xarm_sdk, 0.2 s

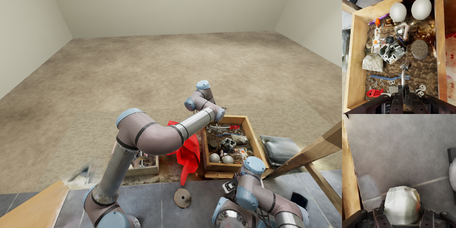R 198 -265 34, -8 2 -100, -98 16 8, 59. L 623 -213 155, -12 -41 -90, 1 91 -42, 6. Camera -47 60 922, 69 4 -72, 4 -100 -2
right.set_servo_cartesian([198.3, -265.0, 34.2, 175.2, 0.1, -99.5])
right.set_gripper_position(574)
left.set_servo_cartesian([622.9, -212.6, 154.9, -155.3, -6.1, 176.8])
left.set_gripper_position(62)

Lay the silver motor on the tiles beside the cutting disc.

right.set_servo_cartesian([198.3, -265.2, 29.2, 175.2, 0.1, -99.6])
right.set_gripper_position(780)
left.set_servo_cartesian([622.7, -212.6, 155.0, -155.3, -6.1, 176.8])
left.set_gripper_position(2)
